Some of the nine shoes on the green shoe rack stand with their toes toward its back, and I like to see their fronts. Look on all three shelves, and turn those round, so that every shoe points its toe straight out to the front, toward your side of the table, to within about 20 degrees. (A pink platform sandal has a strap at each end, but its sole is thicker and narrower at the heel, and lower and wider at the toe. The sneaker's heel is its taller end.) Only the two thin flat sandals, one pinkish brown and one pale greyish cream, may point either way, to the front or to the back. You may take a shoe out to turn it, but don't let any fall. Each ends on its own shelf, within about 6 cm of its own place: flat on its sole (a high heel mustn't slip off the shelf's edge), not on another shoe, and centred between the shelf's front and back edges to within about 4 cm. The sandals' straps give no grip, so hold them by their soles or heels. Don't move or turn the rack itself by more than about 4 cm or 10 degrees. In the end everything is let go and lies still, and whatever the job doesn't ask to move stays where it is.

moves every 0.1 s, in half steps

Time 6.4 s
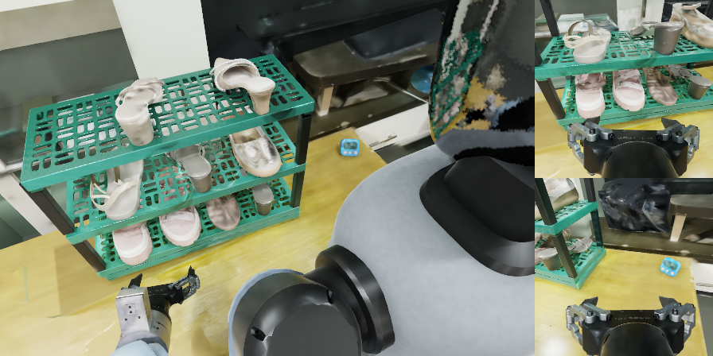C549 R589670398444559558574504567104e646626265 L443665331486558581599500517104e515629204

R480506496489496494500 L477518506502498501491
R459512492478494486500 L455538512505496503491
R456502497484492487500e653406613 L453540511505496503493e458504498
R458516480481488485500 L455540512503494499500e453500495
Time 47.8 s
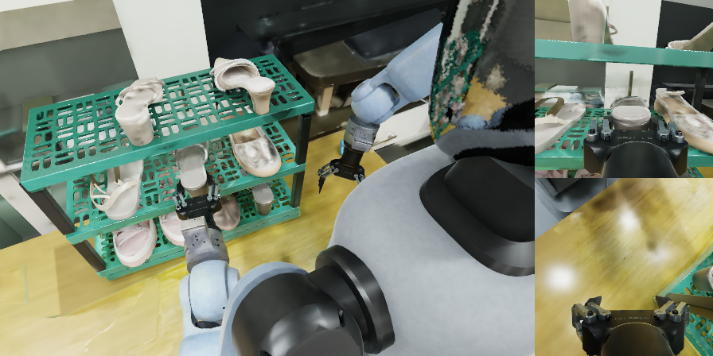C549 R547683390483596479404488523093e616540396 L456637375476512596597494525057e488639213

R501500498511440513500e508506502 L507518431502518501490
R496500495510436515500 L517516430502520501490
R497498494510434515500 L517520425502518501490
R498500495506460510500 L508518450500510500490
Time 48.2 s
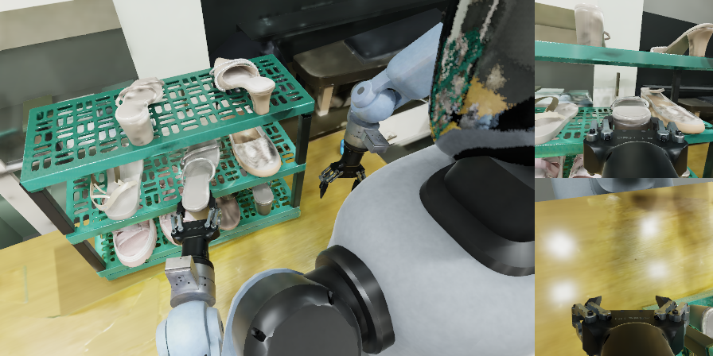C549 R547683390483596479405479478093e617541396 L460638362489508599599494511057e490623200

R497500494506460510500 L513520450499510502490
R498500495509440514500 L527510442504514502490
R497498494509434514500 L528520431502516501490
R498500495504460509500 L514518453498510499490
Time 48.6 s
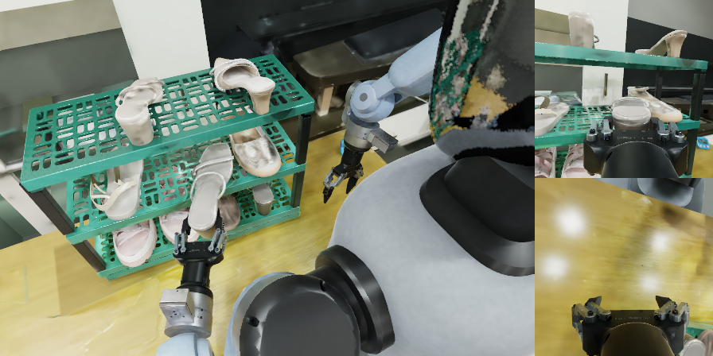C549 R547683390484596479423474442093e619543397 L466639351499505600600495501057e494611193

R497500496506460510500 L515520454497508501490e528462481
R498500499510440515500 L532514444501512503490e535456480
R497498494510434515500 L535522435501514503490
R498500492504460509500e476480498 L521520457499508502490
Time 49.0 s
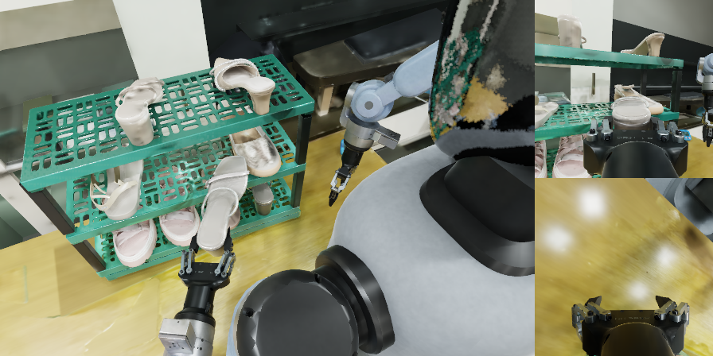C549 R547683390483596479453473416093e622545397 L472641342509503600600497492057e498603190

R498500492506458510500e463468496 L524528463497508501490
R504500502514440512500 L542530459499514502490
R501498494510434515500 L549542454497518501490
R499498493504458509500e471478496 L529530470497510501490
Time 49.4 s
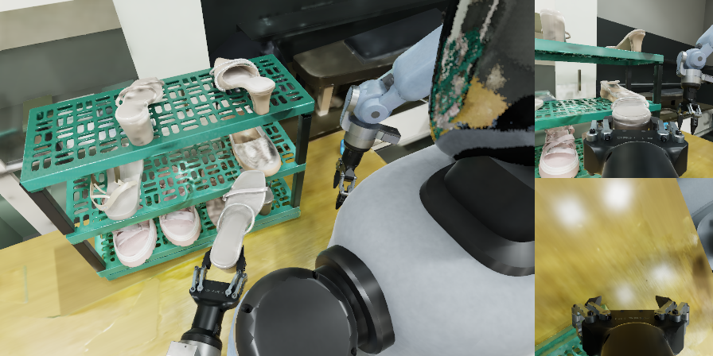C549 R546683390483596479492477403093e617541396 L480646335518503598598498482057e499600189

R499500497507460508500e464472495 L530540486495510502490e512514502
R501500503512440511500 L542550493496514503490e511532508
R502500496510432515500 L546558495497516501490
R502498496507460508500 L527538496498510499490
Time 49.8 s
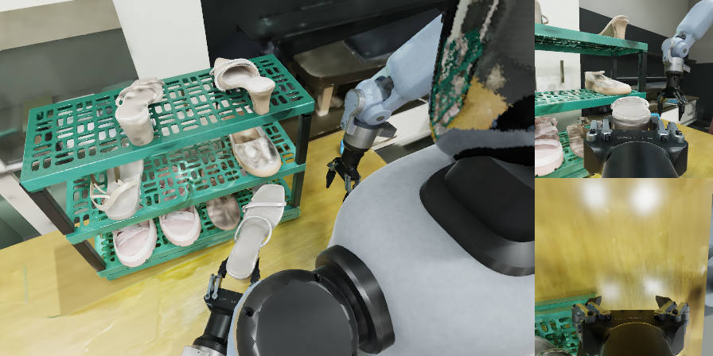C549 R546683390483596479532486406093e612537396 L488654333527505596596500473057e499605190

R504500497507462508500 L526540507497510501490
R500500496510440512500 L534552516496512503490e500550518
R503500495510434512500 L542560520496514500490e501560523
R501498498507458508500 L524538515498508499490
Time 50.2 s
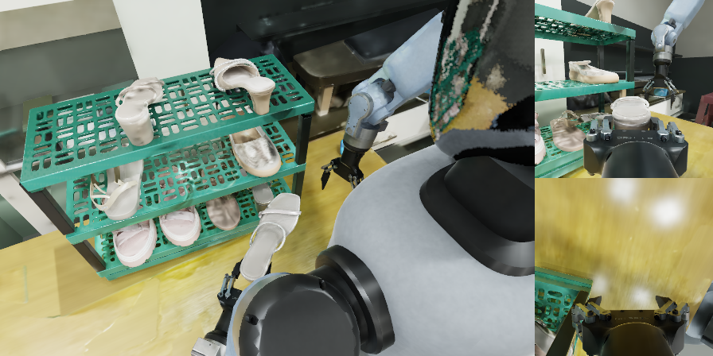C549 R546683390483596479566496425093e609535395 L495663336535507593593500464057e498613194

R503500499504478505500 L522538518497508501490
R501500498504478505500 L532552526495512502490
R500500496504476505500 L537560529495514502490
R500500496501486503500 L524538519497508501490
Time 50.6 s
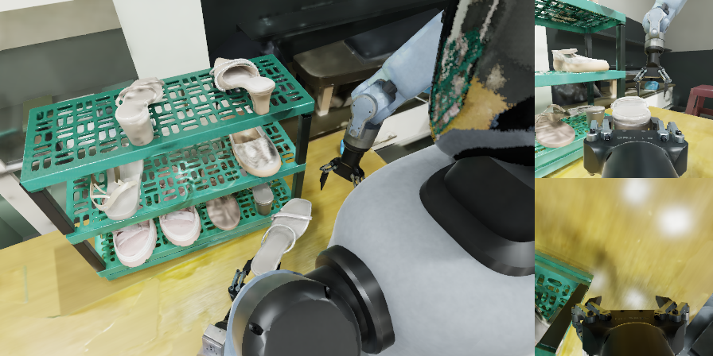C549 R546683390483596480577500436093e608534395 L501672341542510590590501457057e495622198

L523538521497508501490e498540524
L530550529495510502490
L535556537496512500490
L524536524498508499490
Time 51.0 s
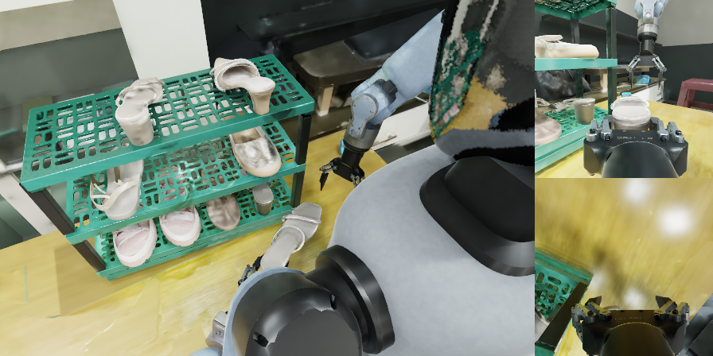C549 R546683390483596479577500436093e608534395 L506681347549513586587501451057e493630204

L523538526497508501490
L530550532495510502490
L536554539495512502490
L523536526496508500490
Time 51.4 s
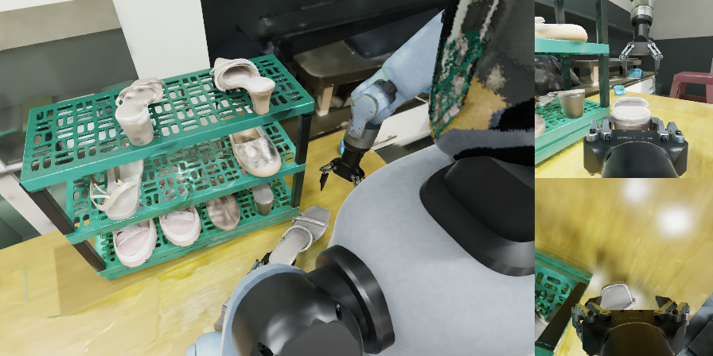C549 R546683390483596479577500437093e608534395 L512689352554516583584502445057e491637211

L523534526496508500490
L530546532495510502490
L537552542495512502490
L523536528497508501490
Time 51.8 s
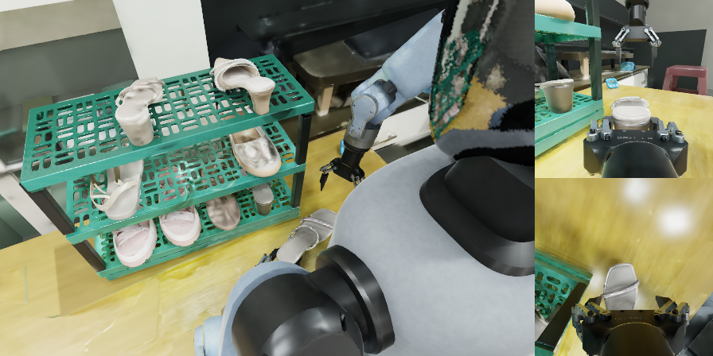C549 R546683390483596479577500437093e607534395 L517697359560519578579501439057e489645220

R480510482506500497500 L516534520497506501490
R459518462511500492500 L520546518495506502490
R459516453507496495500 L518542517496504500490
R461518454507498495500 L510532507
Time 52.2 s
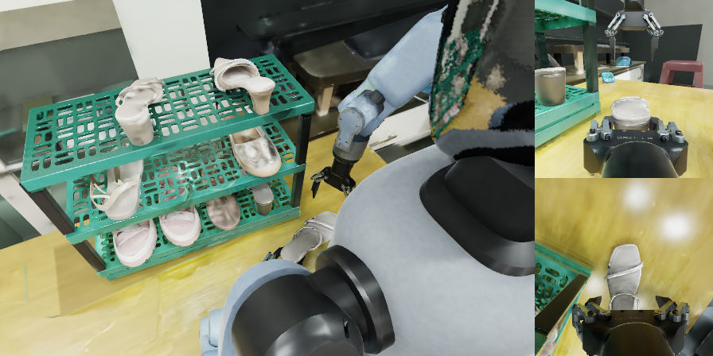C549 R540686384487598485577501436093e598535396 L520704363562521576577501437057e489649225

R459518458509500491500 L504526500
R459516453508496493500 L503524499
R474510472505498496500 L503516499
R480508478504500497500 L503508499498500499526
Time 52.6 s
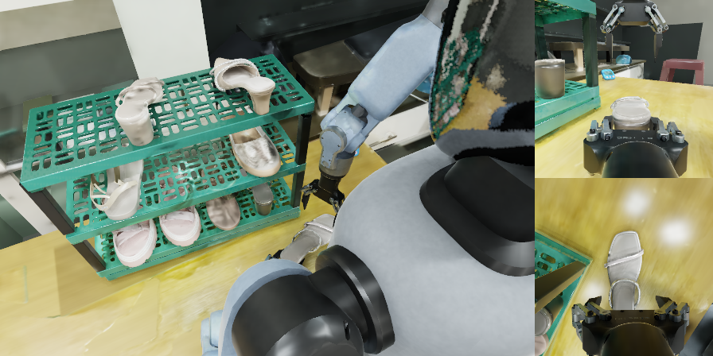C549 R533689378492599490577500436093e587538397 L520708363562521576577501437057e489650227

R480508482505500498500e486522509 L504502497500500500526
R479508480504498497500e492528511 L504502497500500500523
R484506480502500496500 L504504497498500499507
R484504487 L504506497
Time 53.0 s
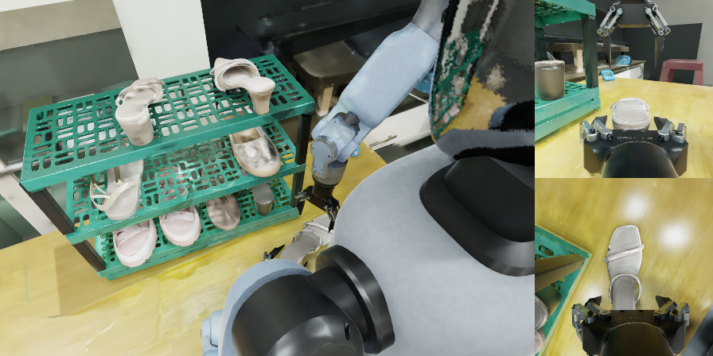C549 R530691374494600492577499437093e584541398 L520707363562521576577501437081e489650227

R486504492503500499500 L502506496
R488504496 L502504496
R488502493504498500500e497514505 L501504498
R489502494e497516505
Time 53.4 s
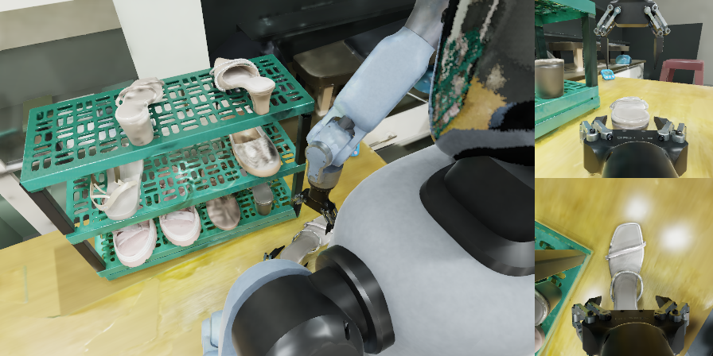C549 R528691373495600494578500437093e582543399 L521708363562521576577501437081e490650227

R490502490503500499500
R494502494
R495500497
R496498503
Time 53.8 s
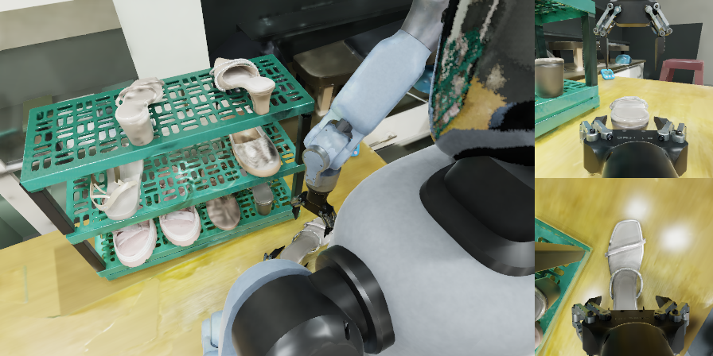C549 R528692371496600495578500437093e580544399 L521708363562521576577500437081e490650227

R496498503
R496498503
R498498504
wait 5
R491516495505502496500 L481494476
R483532489508506493500 L464490453
R482534483506504492500 L460494452
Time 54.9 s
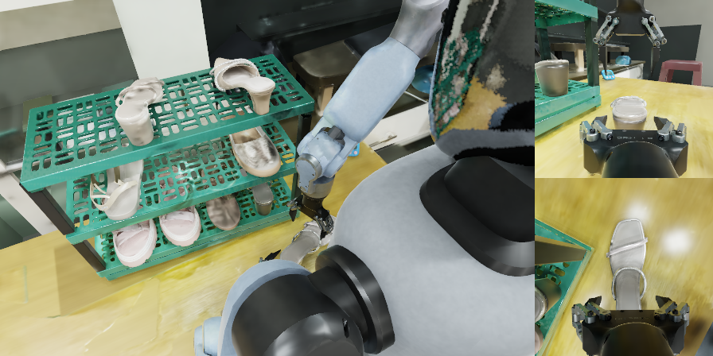C549 R525695371499600499576500435093e575548399 L516707358562521576577500437081e487648223

R491536491 L460492452
R495542497 L457488448
R503542499 L456492447
R503540499 L458494446495500504518
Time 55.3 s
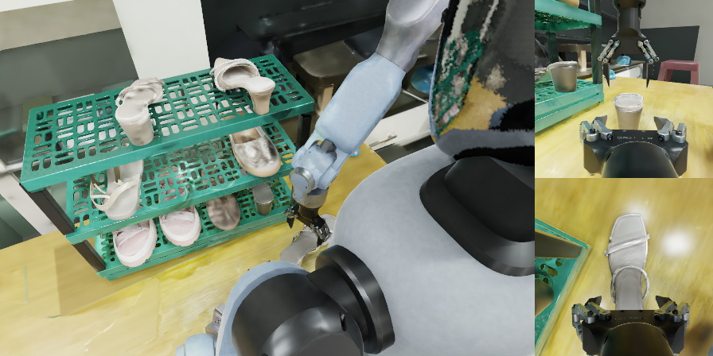C549 R524703370500600500576500434093e570555400 L509705348562522575577500437084e484642217

R501540498 L456496443494500506518
R501538498 L457496448495500504514
R501532498 L457496448495500504500
R500528500 L456494443494502506500
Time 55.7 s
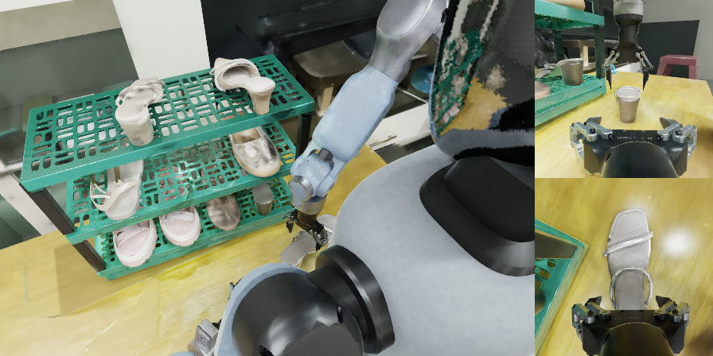C549 R524709370500600500575500434093e568560400 L500704337561526575577500436100e480634211

R501522498 L458496446494502506500
R501518498 L462496452495500504500e497468476
R501518498 L463494451495500504500e502470476
R501512498500500500460e504516505 L474496468
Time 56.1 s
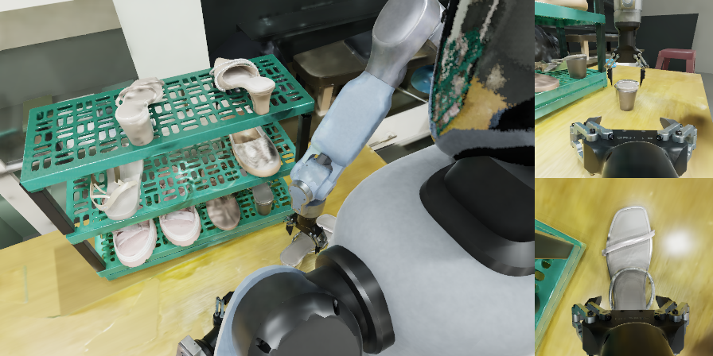C549 R524712370500600500576500434088e568563401 L493704328561530573577500436100e478628206

R501506498500500500460e507510504 L490498490
R501502498499500502460
R501502498500500500460
R501500498500500500460
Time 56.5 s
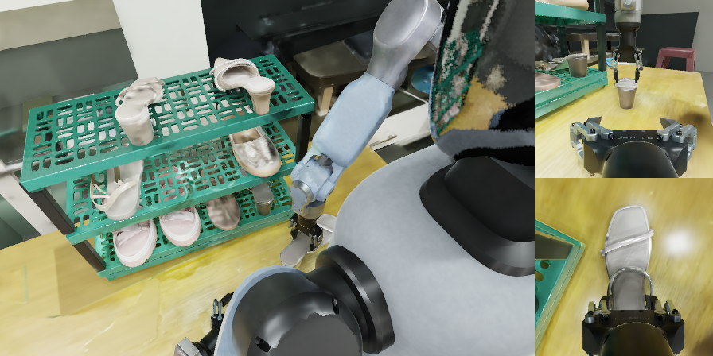C549 R524713370500600501575500434058e568564401 L492704327561531573577500436100e478627206

R501500498500500500460
R501500498500500500460
R501470498
R502440496
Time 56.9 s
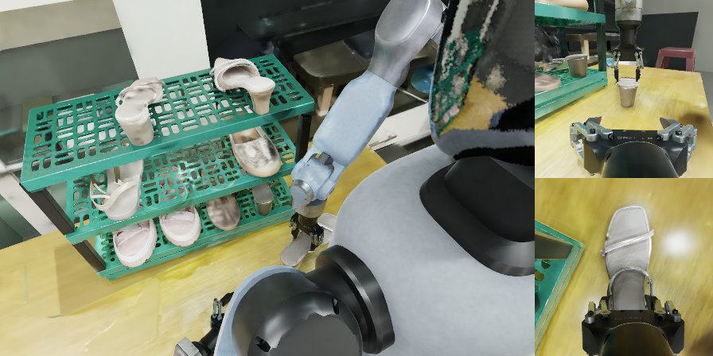C549 R525709370500600501575500434058e569563401 L492703327561531573577500436100e478627206

R498454499
R499484497500516500490
R505498496498532499490
R500500496497566501490e534530516
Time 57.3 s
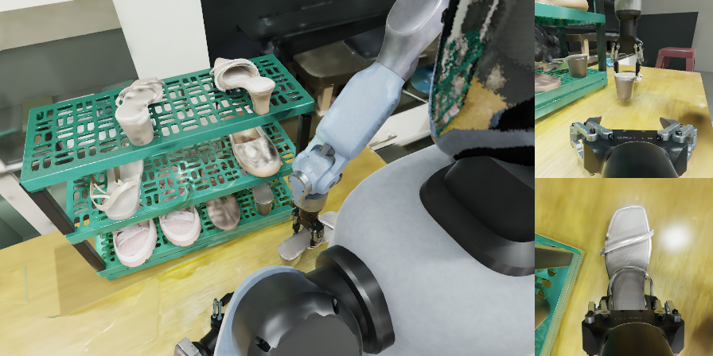C549 R525705370500600500561500421058e574562402 L492703327561531573577500436100e478627206

R499500497499596502490e542542518
R499500502500604500490
R500498500500608500490
R496498498500610500490e518520505 Le512506499
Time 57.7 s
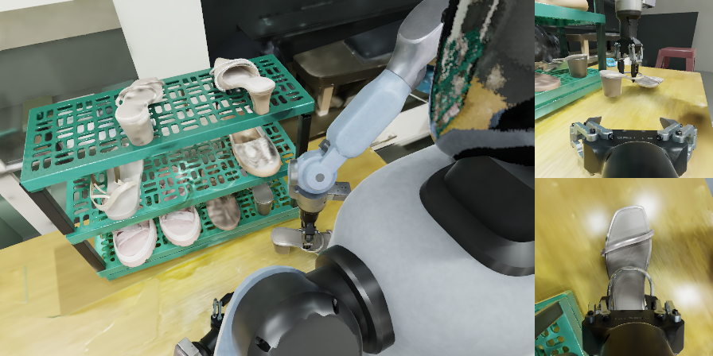C549 R525706370500600500489500401058e583570405 L492703327561531573577500436100e478627206

R498498499500610500490e514516503 Le513506500
R497498505502606501490
R497500501500604500490
R498500499500604500490
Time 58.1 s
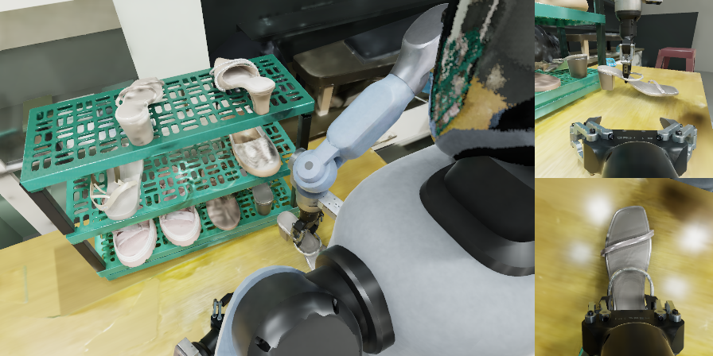C549 R526705370501600500428501431058e586574406 L492703327561531573577500436100e479628206

R496500500499604502490
R498500499499604502490
R498498499499606502490
R497498496497606501490
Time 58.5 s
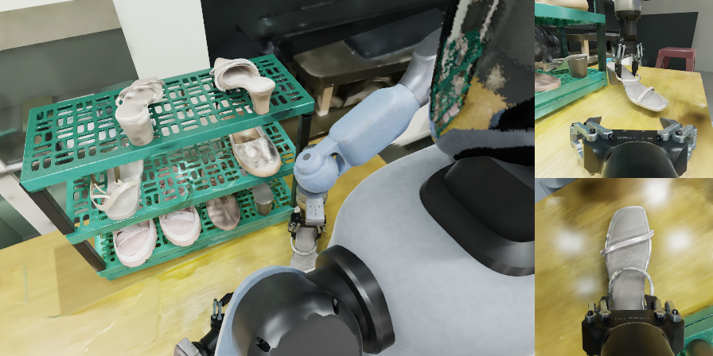C549 R526705370500600500401500513058e593583407 L492703327561531573577500436100e480628206

R497500494497604501490e418392493
R496520495499576502490e371358490
R505538532511566497490e368374484 Le512506499
R516542551514554494490e407424482 Le513506500
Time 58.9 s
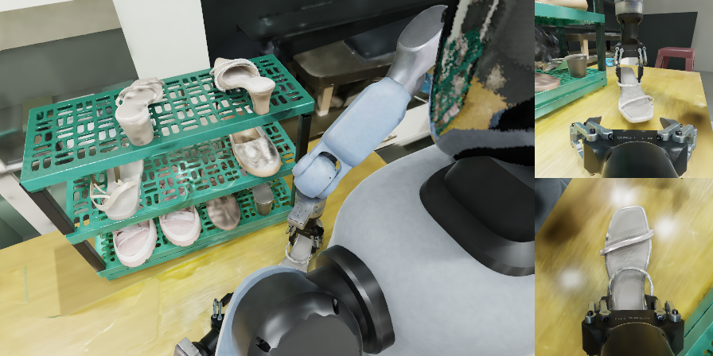C549 R524709365498600494416502554058e583574406 L492703327561531573577500436100e480629206

R513536548514538494490e441464487
R506516528508512498527
R499502506502502501527
R498500504500500500524
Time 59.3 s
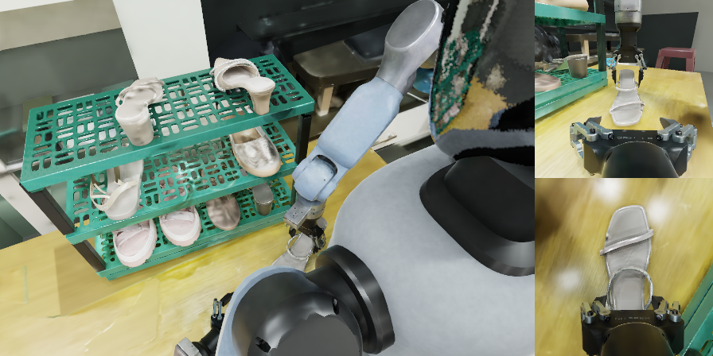C549 R525713369500600499423501563079e577571404 L492703327561531573577500436100e481629206

R498498504500500500509
R498498504
hold
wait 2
R503472506494500506500
